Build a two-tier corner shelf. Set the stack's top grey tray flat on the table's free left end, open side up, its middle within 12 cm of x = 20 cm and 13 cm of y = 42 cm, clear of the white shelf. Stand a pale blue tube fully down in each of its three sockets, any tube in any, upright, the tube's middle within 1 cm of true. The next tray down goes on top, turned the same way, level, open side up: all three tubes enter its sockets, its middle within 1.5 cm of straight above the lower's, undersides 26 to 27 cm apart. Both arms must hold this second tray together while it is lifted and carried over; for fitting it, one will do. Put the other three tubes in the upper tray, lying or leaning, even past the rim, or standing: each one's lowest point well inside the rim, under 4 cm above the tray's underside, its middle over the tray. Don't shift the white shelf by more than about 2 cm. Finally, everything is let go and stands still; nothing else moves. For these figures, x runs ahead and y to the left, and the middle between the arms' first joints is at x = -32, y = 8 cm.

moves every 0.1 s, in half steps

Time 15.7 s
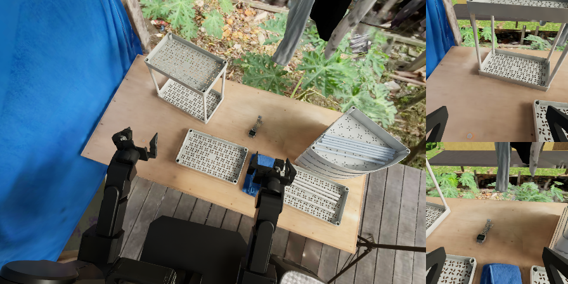C570 R545692307521534592597502477099e532706191 L433694331520536591598501478099e396706220

R520498496492490491494
R540494494484480483494 L498494500
R569488489480480476491 L498492500
R570480493483480477494 L498494500
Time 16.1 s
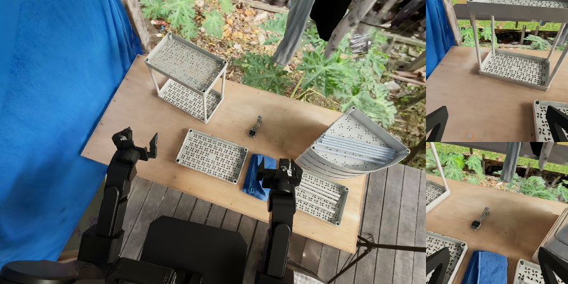C570 R551693304511544589599490493089e545701189 L433694331520536591598501478099e396706220

R559482498483480479491 L498496500
R562492495481480478494 L498496502
R564492494481480478491 L498496500
R568490493481482478494 L498494500
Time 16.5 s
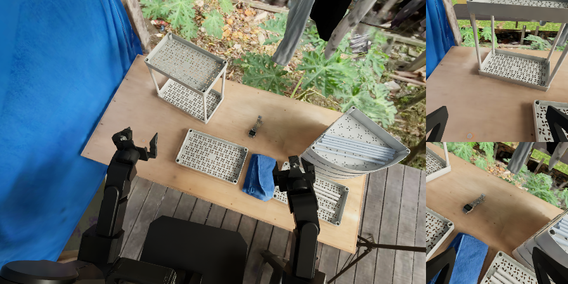C570 R560692302503556583596476513077e564692189 L433694331520536591598501478099e396706220

R566490494481480478491 L498494500
R564492494481480478494 L498496502
R566492494479480478490 L498496502
R560494495477480480494
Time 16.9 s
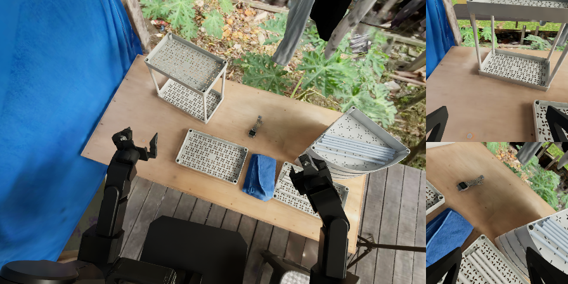C570 R571690300498567574588466534064e580679189 L433694331520536591598501478099e396706220

R562496495479482480491 L500496500
R562496495479480480494 L500496500
R562498493477480478491
R566494494479482478494
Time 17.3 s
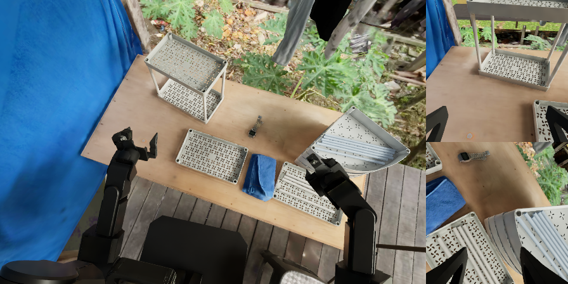C570 R581690297497578562574460554052e591665193 L433694331520536591598501478099e396706220

R566492494479480480491
R566496494477480480494
R569496495479482480491
R569498497479482480494
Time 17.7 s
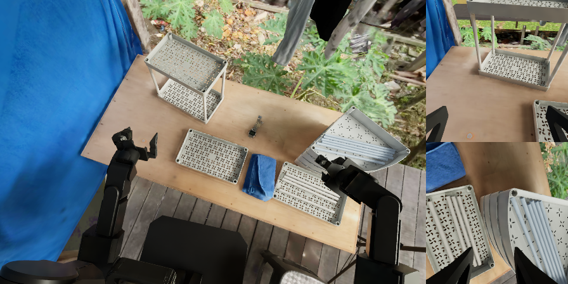C570 R590690296498586551558460571041e596655198 L433694331520536591598501478099e396706220

R569500497477482478493
R570498501479484480500
R568500502482484481500
R566502502482484483500
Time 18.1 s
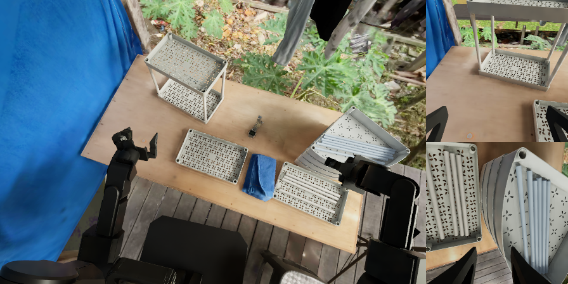C570 R605691294507594534536466587035e599647207 L433694331520536591598501478099e396706220

R557504508483484485500e512448545
R543506517483482487500e514430548
R556508504477478478500
R573502498479482478500
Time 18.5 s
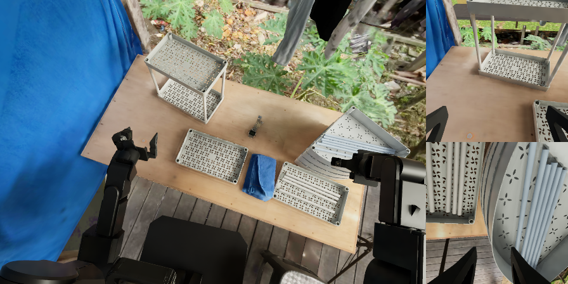C570 R612694297511596525520474594035e600637216 L433694331520536591598501478099e396706220

R569506499479482478500
R569510497476480476500
R542506497485490487500
R537504500487492488500
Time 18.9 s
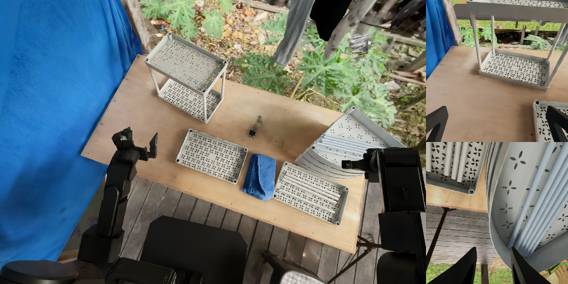C570 R625695296522597513504486599035e600625225 L433694331520536591598501478099e396706220

R531506512490484490500
R537506510489486486500
R522500508494494491500
R517500504494496493500e491482524
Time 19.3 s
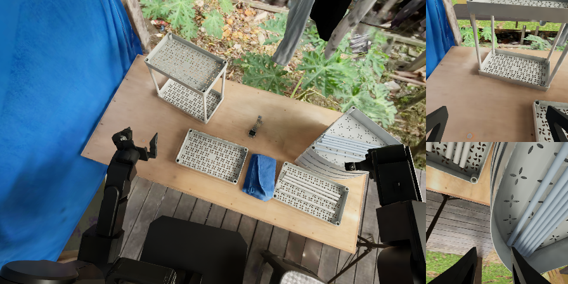C570 R630697296527596508496492600035e599622230 L433694331520536591598501478099e396706220

R517500511494492493500e491480526
R521496510494492493500
R518498508494494493500
R516498507494494493500
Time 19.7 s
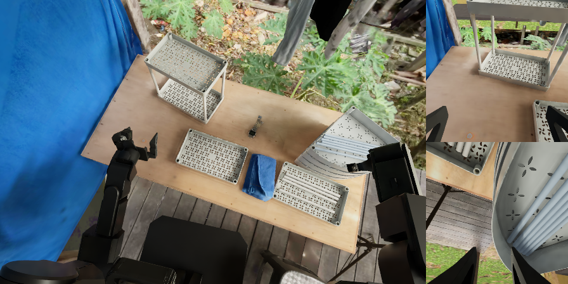C570 R634698296531595505490498600035e597619234 L433694331520536591598501478099e396706220

R515496511496494493500
R515496511497494495500
R510496510497494497500
R506494509
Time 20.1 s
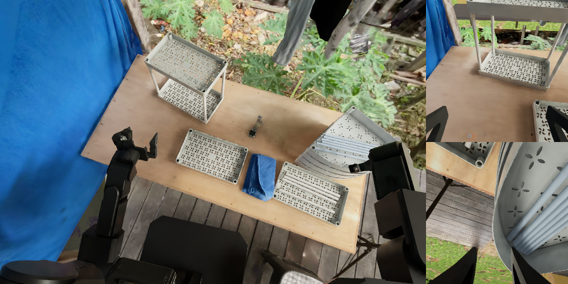C570 R636699296533594503487501599035e596619236 L433694331520536591598501478099e396706220

R502494510
R500492510
R500492510
R500492510
R500494510
R500494510
R500494510
R498494511
R498494511
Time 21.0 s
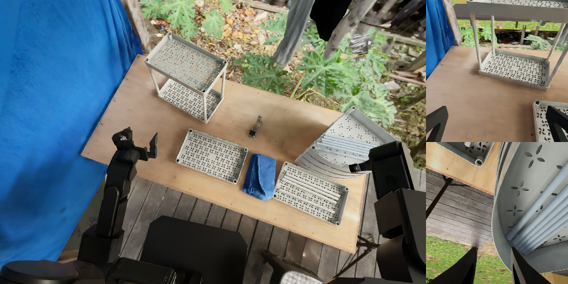C570 R636699297533594503487501599035e596619236 L433694331520536591598501478099e396706220

R500494508
R499494506
R501494506
R499496506
R501496506
R499496506
R499496506
R499496506
R499496506
R499496504
R499496506
R499512506
R499526504504498499500
R497522503
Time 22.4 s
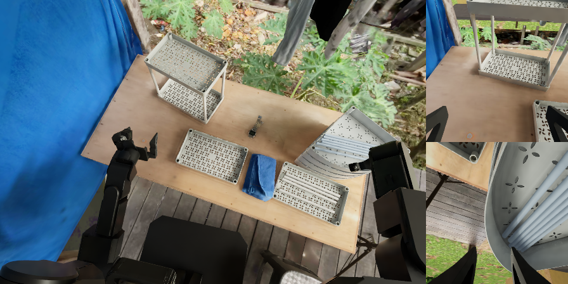C570 R637699299535593506486499599035e596619237 L433694331520536591598501478099e396706220

R495530495
R498526500
R496528501502500502500
R494518501
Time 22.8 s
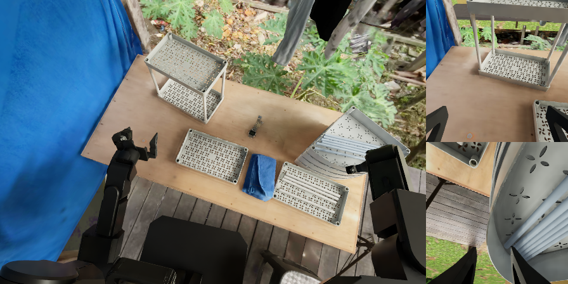C570 R637704298535594506485499599035e596622237 L433694331520536591598501478099e396706220

R494514501
R497514503
R496520501
R496522501
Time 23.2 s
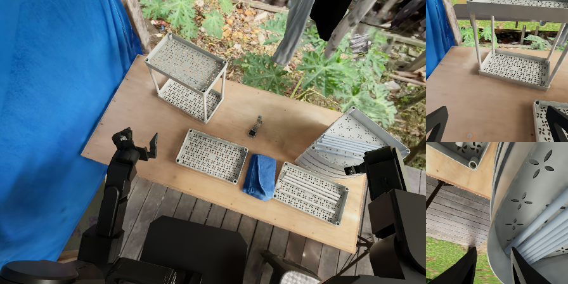C570 R637706298535594506485499599035e596624237 L433694331520536591598501478099e396706220

R495520503502498502500
R495514503
R496508499
R496504501
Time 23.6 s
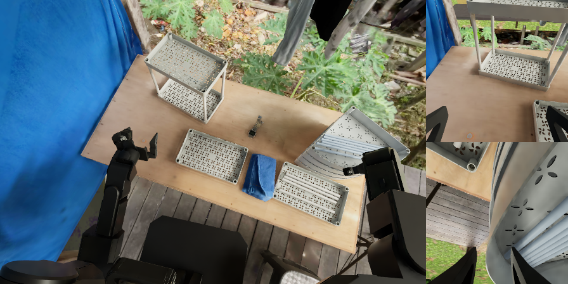C570 R637708298534594507484498599035e595625237 L433694331520536591598501478099e396706220

R497504503
R497504503
R496504501
R498504500
R496504501
R496504501
R496504501
R496504501
R496504501
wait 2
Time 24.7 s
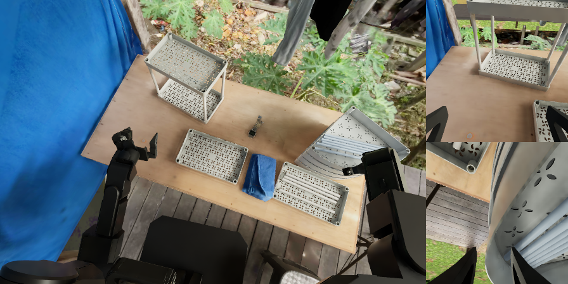C570 R637709298534594507484498599035e595625237 L433694331520536591598501478099e396706220

hold
R500500500500500500465
R500500500500500500465
R500500500500500500481
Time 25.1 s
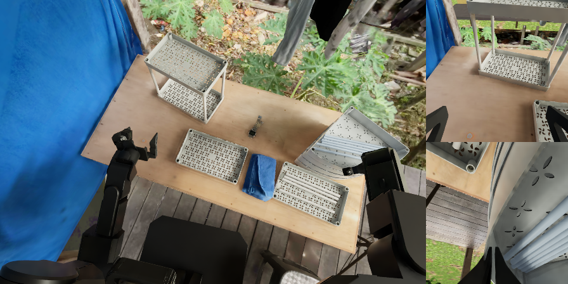C570 R637709298534594508484498599003e595625237 L433694331520536591598501478099e396706220

hold
hold
hold
hold
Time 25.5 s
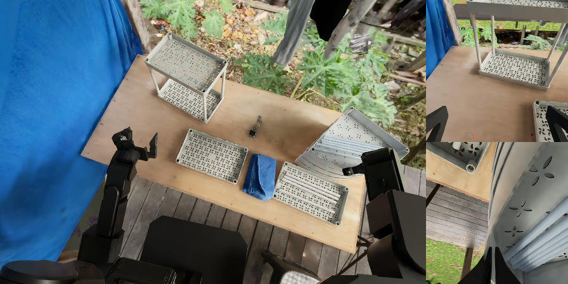C570 R637709298534594508484498599003e595625237 L433694331520536591598501478099e396706220

R498498500
R498494500
R498486498
R499478496
R494472493
R500460490
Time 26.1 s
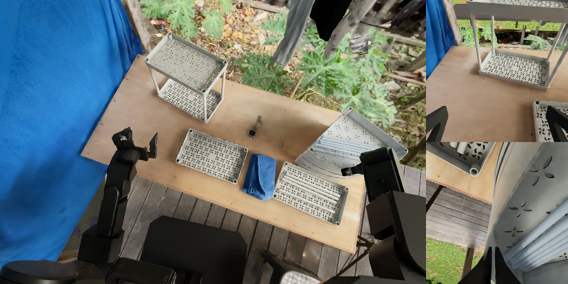C570 R635707297534594506484499599003e596624235 L433694331520536591598501478099e396706220

R500446490
R497436488
R483446489
R470460492
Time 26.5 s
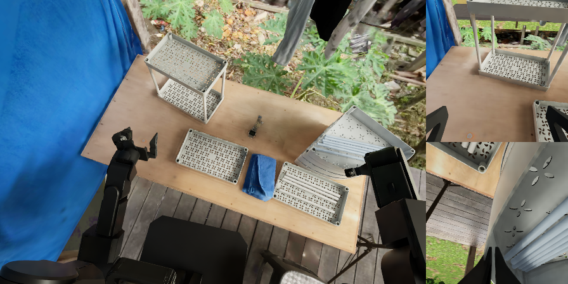C570 R632699294534594505486500599003e599620231 L433694331520536591598501478099e396706220

R456476495
R449482501
R446490495
R444498488500500502497
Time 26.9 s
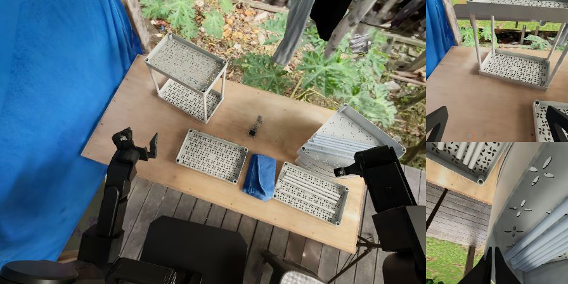C570 R622696294534594506486499599003e600621227 L433694331520536591598501478099e396706220

R442498488
R441494494
R434494498
R428494499e499534488
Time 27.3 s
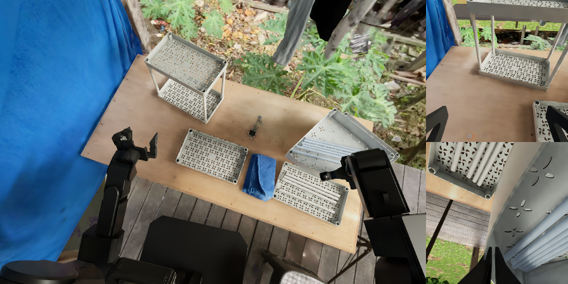C570 R610697290534594504488500599003e600627224 L433694331520536591598501478099e396706220

R421496503505498503497e499522494
R421494505504496499497
R458494505
R458496503 L527496494491508506489
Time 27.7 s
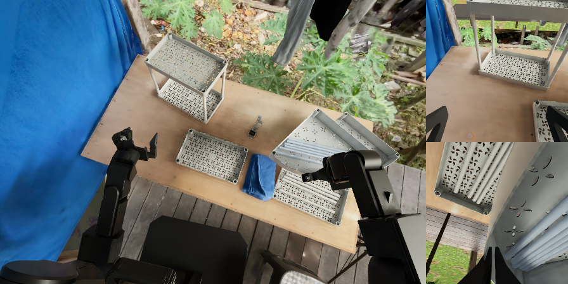C570 R596697290533594506487499599003e600631224 L433696331520538590597502478097e396706220

R441498494e500478510 L554494486482518510489
R451502498e501464514 L558474492493518506495
R455492491499496496497 L552468495495516505489
R446486497505500497497 L557484488486518509489
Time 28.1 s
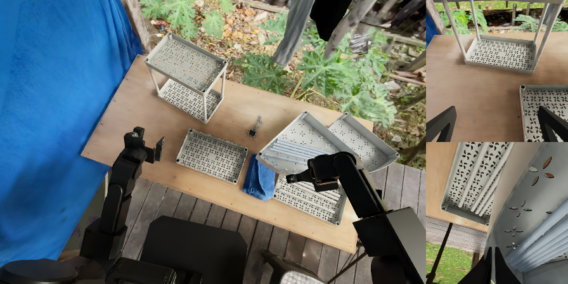C570 R586699289533594505488499599003e599628227 L442695328526549583595504468083e397706225

R443492492 L559478491489518506494
R436496489 L556474492491518506489
R431496494502498498497e490474531 L559480489489518506489
R420496499e487472542 L563478488489518506495
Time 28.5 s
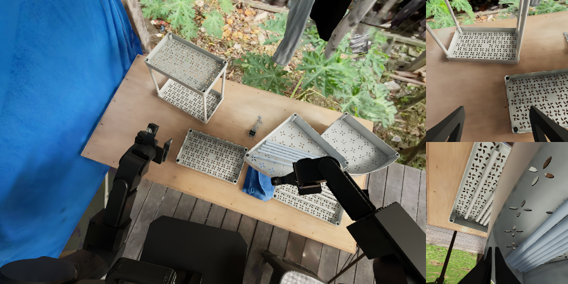C570 R572700286534594504491499600003e598626230 L453694326531562572589507455065e400705234

R447492501502492498497 L545482492494512501500
R449500499502494500497 L548484494494512501488
R444506498 L557492488487516505488
R419512495500494502497e476488550 L576482492487520505495
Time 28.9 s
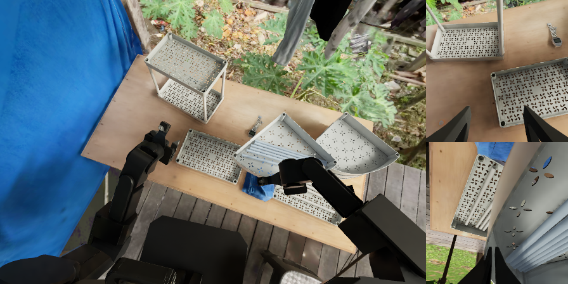C570 R562701286534594505492497600003e596625236 L461691323535568564584507447053e404704241

R440506497500492502497e481474543 L551488497490512502500
R454502498500492498497 L549500500490512502492
R446506506 L554508496485516507492e516486548
R424520498 L573502498485518507500e524480562
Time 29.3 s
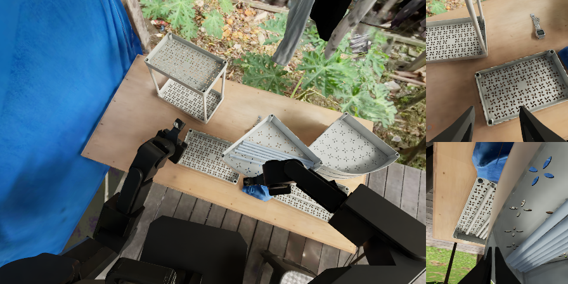C570 R551703287535594507492496600003e591624244 L471691322538575554578505438045e408702249

R441514494498492502497e471488547 L546498504493512506500
R448518489496494501497e467480548 L546510504491510504500
R453510500501498494497 L556518504487512507500
R432514507 L571512507487516505500e528476555
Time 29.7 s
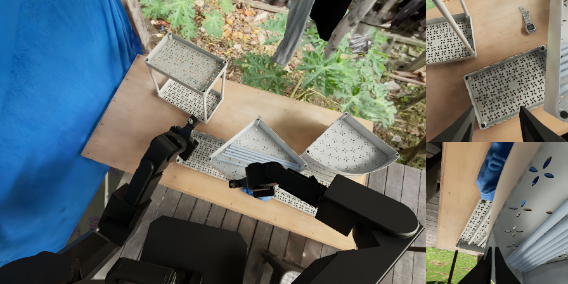C570 R540707286535594506491497600003e585624254 L480693323539580545573503432045e412699256

R446512497500494502497 L550506505490510502500e509476549
R461514490e467484538 L535512509493508508500
R468512495e464472543 L528520508491508508500
R469502500501494496497 L531516510491506506500
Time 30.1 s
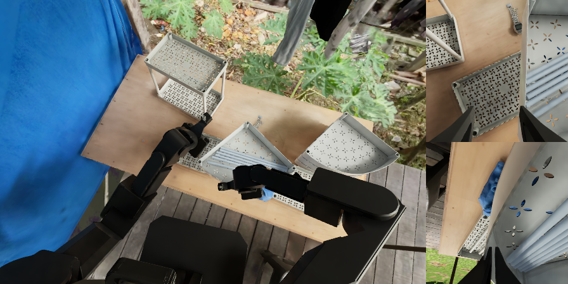C570 R532712284534594505491499600003e578624261 L487695325539584539570501428045e415696264

R468498505 L532510505495506503500e500476539
R477502499e476486524 L535506501494508501500e494474540
R481504498e476482524 L516506507500508508500
R486498501500494498497 L501512514497502507500
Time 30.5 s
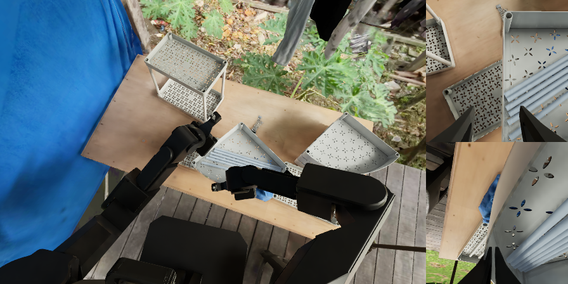C570 R527713284534594504490499600003e574624266 L494695324540585534566499425045e416692269

R487494505 L506512507497502505500
R487496505 L511510506497502505500e488476531
R484500503 L515506505497504503500e488472537
R490500502e486492513 L500504510502502508500
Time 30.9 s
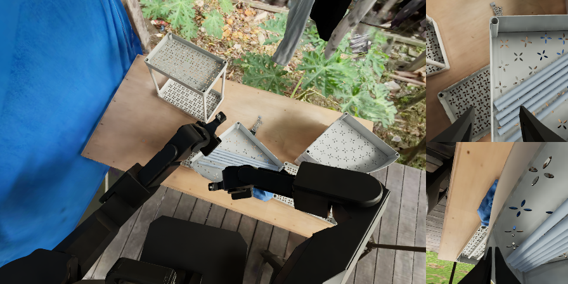C570 R525713284533594505490498599003e572624267 L497696325540586531564498423045e415689273

R496498501e491490508 L492506510
R502496502 L495506503
R502492508 L495504503
R499490506 L495504503
R502492508 L495504505
R502492508 L495504505
R502492508 L495504505
R502490508 L495502505
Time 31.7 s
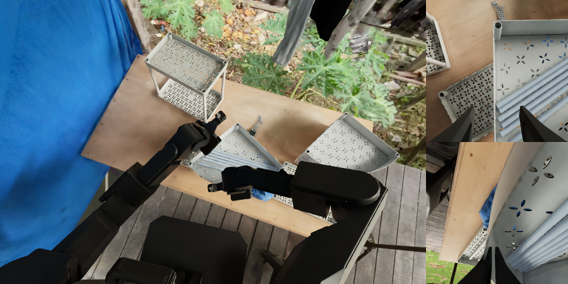C570 R524714284533594504490499599003e571624268 L496697325539587531565498424045e415689274

R502490508 L495502505
R499494504 L497502505
L497500503
L497500503
L497500503
L497500503
L497500503
L497500503
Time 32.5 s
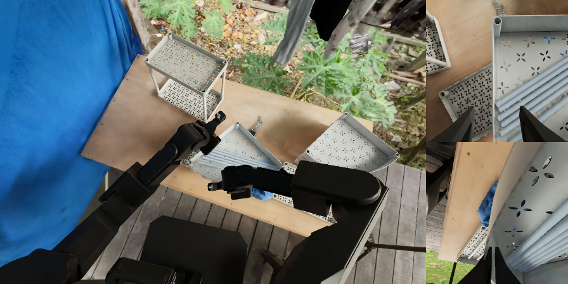C570 R524713284533594505490498599003e571623268 L496697325539587531565499424045e415689274

hold
hold
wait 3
L496518501502500500500
L490536500504498501500
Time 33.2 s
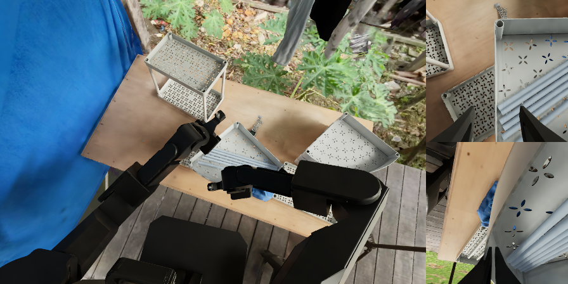C570 R524713285533594505489498599003e571623268 L496697327539585535565501424045e414689274

L485550495
L487560486497500505500e473506489
L494540489e478498501
L494532491
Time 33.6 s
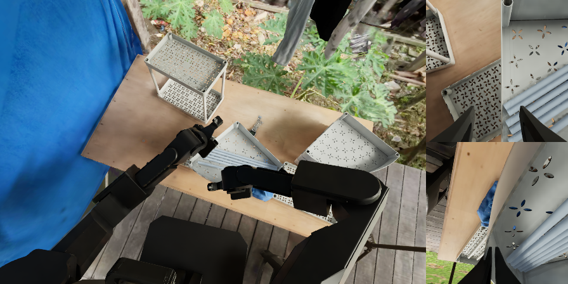C570 R524713285533594505489498599003e571623268 L493705326536586536566504425045e410689273

L503528493
L502530491
L500526490
L500526490e488496503
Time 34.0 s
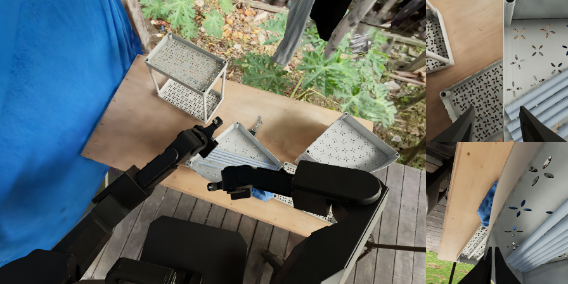C570 R524713285533594505489498599003e571623268 L494708326537586536566503425045e410689273

L500526492e487494505
L495526495
L498516498
L503516495
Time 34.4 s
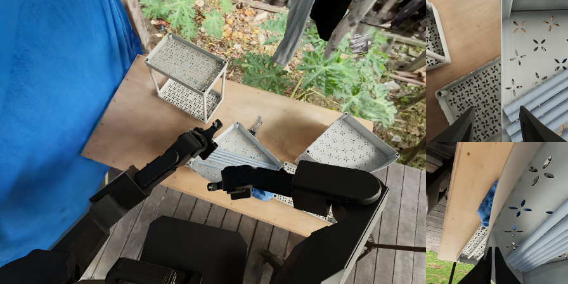C570 R524713285533594505489498599003e571623268 L493711326536586536566503425045e408689273

L501514494
L501510494
L501508494
L501508494
L501508494
L501508494
L501506494
L501506494
L501506494
L501506494
L501506496
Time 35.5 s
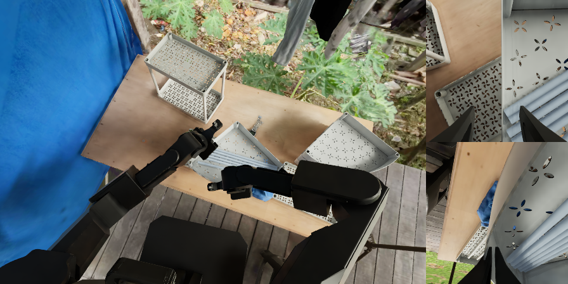C570 R524713285533594505489498599003e571623268 L493712326536586535566503425045e408689273

L501506496
L502504498
hold
L502502498
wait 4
L502500498500500500460
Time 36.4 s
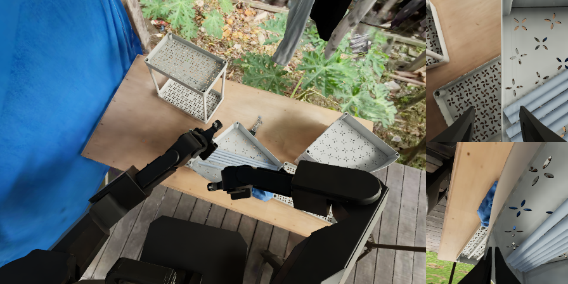C570 R524713285533594505489498599003e571623268 L493712326536586535566503425037e408689273

L502500498502500500460
L502500498502500500471
L500498500500498500491
L499496504
